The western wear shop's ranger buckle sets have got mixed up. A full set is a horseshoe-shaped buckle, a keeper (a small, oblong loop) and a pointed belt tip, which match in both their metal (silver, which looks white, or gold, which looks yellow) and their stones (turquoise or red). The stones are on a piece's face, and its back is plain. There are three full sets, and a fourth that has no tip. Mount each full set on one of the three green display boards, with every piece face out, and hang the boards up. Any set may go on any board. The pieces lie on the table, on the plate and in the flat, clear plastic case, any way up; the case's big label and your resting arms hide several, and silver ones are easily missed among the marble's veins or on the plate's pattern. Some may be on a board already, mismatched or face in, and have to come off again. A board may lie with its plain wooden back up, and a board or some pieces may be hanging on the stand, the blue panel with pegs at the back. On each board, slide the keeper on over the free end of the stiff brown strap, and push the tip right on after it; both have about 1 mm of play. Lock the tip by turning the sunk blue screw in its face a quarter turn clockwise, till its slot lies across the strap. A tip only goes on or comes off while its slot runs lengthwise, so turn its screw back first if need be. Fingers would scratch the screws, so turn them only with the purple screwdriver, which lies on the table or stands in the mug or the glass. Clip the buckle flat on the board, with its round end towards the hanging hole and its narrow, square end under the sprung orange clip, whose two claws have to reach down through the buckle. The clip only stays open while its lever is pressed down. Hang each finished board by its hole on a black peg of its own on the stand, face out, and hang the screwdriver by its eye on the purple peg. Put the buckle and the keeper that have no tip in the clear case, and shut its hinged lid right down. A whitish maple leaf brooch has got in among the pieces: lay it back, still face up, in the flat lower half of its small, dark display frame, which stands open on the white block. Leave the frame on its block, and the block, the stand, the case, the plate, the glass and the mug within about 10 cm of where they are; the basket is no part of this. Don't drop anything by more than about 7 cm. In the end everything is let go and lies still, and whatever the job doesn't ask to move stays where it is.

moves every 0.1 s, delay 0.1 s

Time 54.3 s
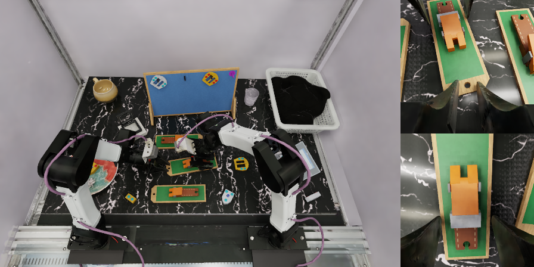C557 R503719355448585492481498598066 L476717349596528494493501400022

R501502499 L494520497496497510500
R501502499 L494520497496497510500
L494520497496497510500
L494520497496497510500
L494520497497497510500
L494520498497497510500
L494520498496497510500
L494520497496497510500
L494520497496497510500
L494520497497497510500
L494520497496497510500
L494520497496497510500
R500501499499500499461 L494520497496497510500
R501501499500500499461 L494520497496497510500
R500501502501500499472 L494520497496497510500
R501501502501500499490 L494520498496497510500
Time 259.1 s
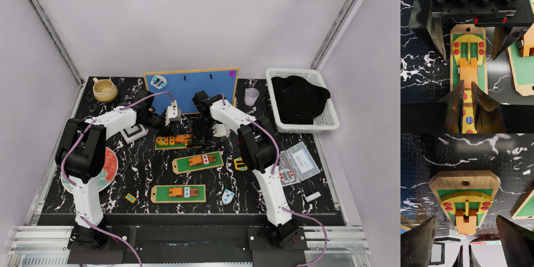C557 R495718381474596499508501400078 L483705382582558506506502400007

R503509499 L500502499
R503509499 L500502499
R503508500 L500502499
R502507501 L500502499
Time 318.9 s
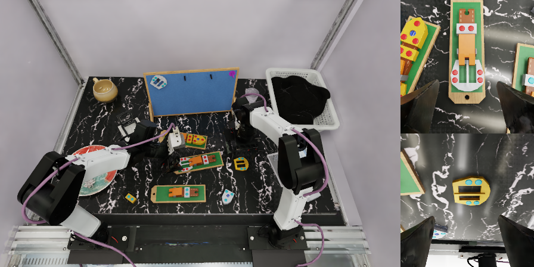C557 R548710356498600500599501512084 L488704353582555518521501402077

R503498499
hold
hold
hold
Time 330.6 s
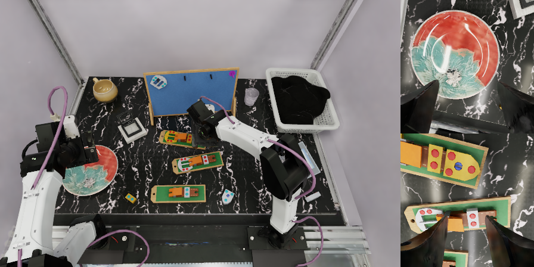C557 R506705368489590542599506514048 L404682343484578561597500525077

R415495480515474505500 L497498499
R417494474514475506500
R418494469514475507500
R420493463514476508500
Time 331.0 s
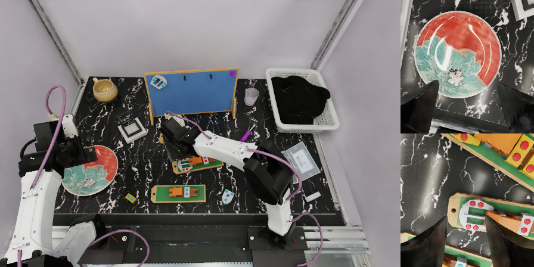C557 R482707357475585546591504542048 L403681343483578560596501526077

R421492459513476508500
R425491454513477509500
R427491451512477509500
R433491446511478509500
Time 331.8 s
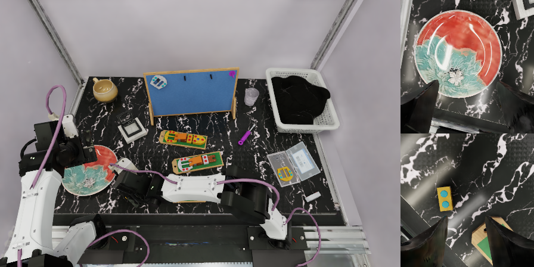C557 R447710321449576540560498580048 L403681342483578560596501526077

R480488496503497507500
R484488504503499506500
R485488504502499506500
R486489503502499506500
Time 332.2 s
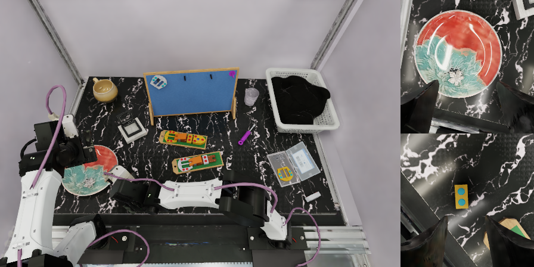C557 R445710318447575539557498582048 L403681342483578560596501526077

R486489503501500506500
R487490502501500505500
R491493502501500504500
R496497501
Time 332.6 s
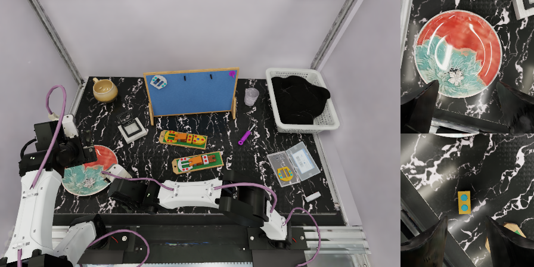C557 R442708318443572540557499582048 L403681342483578560596501526077

hold
R502502499
R503503499
R503503499
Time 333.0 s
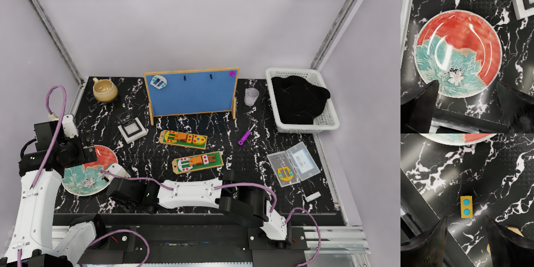C557 R440707319442571540557500582048 L403681342483578560596501526077

R503503499
R503503499
R503503499
R503503499
R503503499
R503503500
R502502500
R502501500
R501501499
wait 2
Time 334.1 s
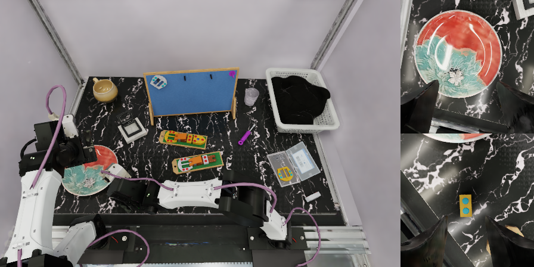C557 R441708319442571540557499582048 L403681342483578560596501526077

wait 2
R498502501
R495506501500499501500
R493513503
R491520504
R491523504
R492522504
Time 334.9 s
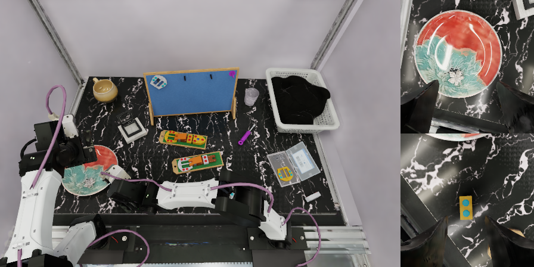C557 R440711319443572540556499583048 L403681342483578560596501526077

R493519505
R492516505
R493513505499500502500
R494511505
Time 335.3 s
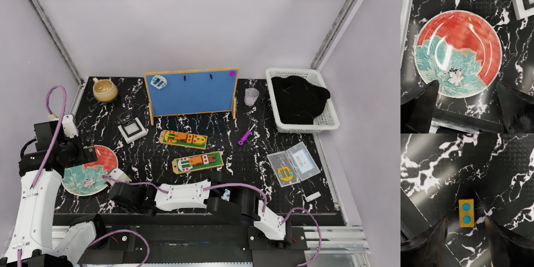C557 R439718319443572540556498583048 L403681343483578560596501526077

R496506504
R495502504
R496501503
R496502503
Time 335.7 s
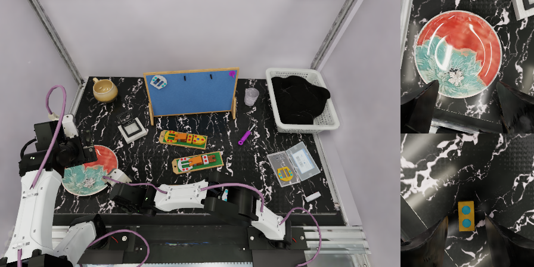C557 R439720319444572540556498583048 L403681343483578560596501526077

R496502503
R496502503
R497501503
R498501501
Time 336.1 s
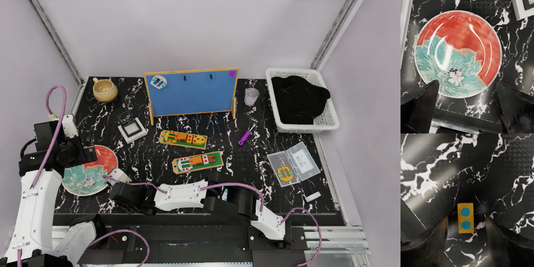C557 R439720320443572540556499583048 L403681343483578560596501526077

hold
R499501499
R499501499
hold
R500501499500499499462
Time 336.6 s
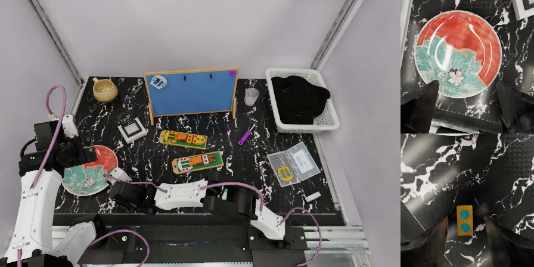C557 R438720321442571540556499583048 L403681343483578560596501526077

R500501499500500499462
R500501499500499499473
R501501499500500499491
R501501499500500499491
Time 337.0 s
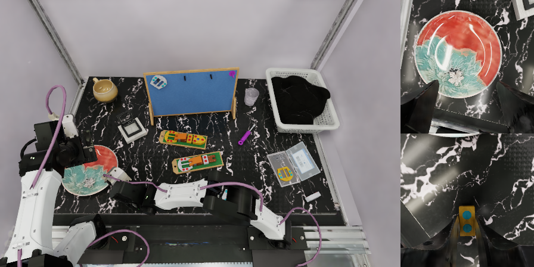C557 R438720321442571540556499583019 L403681343483578560596501526077

R501501499500500499491
R501501499
R501501499
R502501498
R502501498
R502501498
R502501498
R502501499
R502501499
R502501499
R502501499
R502501500
R502501500
R502501500
R502501499
R502501500
R502501499
R502501500
hold
R502501500
R502501499
R502501499
hold
R502501500
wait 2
R504496499500500497490 L503493507499502499500
R507490499499500496490 L506487513498505498500
R512479507499503496490 L510471533498510498500
R516470516499507497490 L514456547499514499500
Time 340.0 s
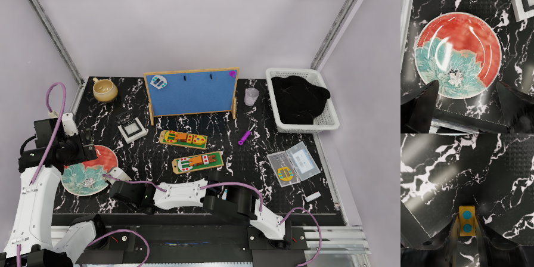C557 R439719321444573540556498583020 L403680345483579559597501526077

R528467537499516499490 L520452559500518499500
R536464559500524502490 L523455562500520499500
R544462575501532505490 L521468549500517500500
R548459581502536507490 L518478537499514501500
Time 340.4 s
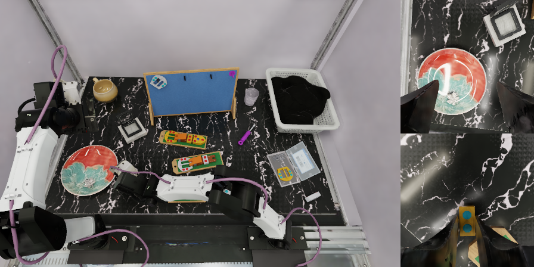C557 R451719328458581542565495576020 L407666366492578562599501512077

R552459574504537508490 L513489515498509500500
R554461569505537508490 L509493503498506500500
R560463563506537508490 L506496496498504500500
R563464561506537507490 L506497494498503500500
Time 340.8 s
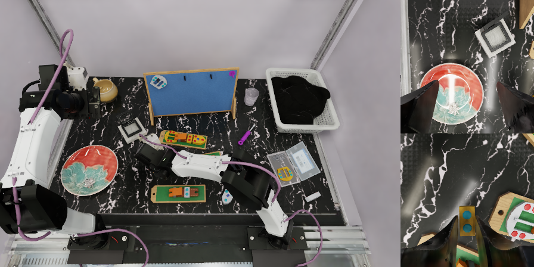C557 R471714349477583551587494550020 L409663374496578563600501504077

R568464558507538507490 L505496495499503500500
R571463555509539507490 L505496496499503499500
R573465548510539506490 L505495497
R574467543511538505490 L504496498
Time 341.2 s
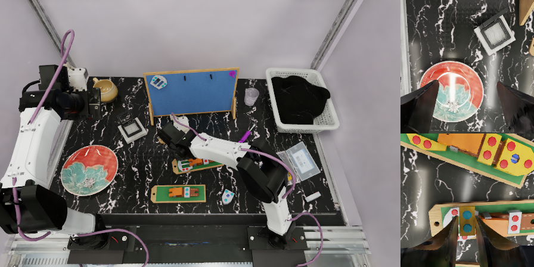C557 R495710363498584555598492516020 L410663373497579562600501503077

R576469538511538505490 L502498499
R580472535512539504490
R584473529513540502490
R586474524514540501490
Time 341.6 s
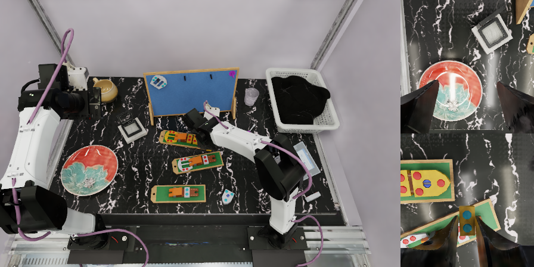C557 R520707371519583552598491480020 L410662373499579562600501501077

R588475516514541500490
R591476511514541499490
R590477505515541497490
R588478499515540496490
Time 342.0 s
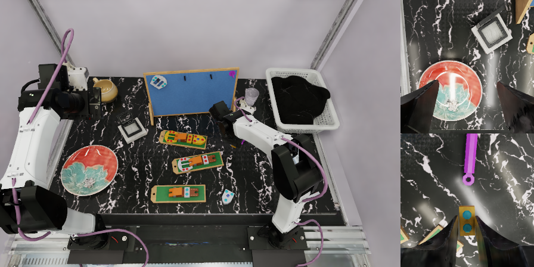C557 R548705372540581542582489444020 L411662373499579562600501501077

R587479492516540494490
R588480488517541493490
R583487486518540493490
R577495486519538493490
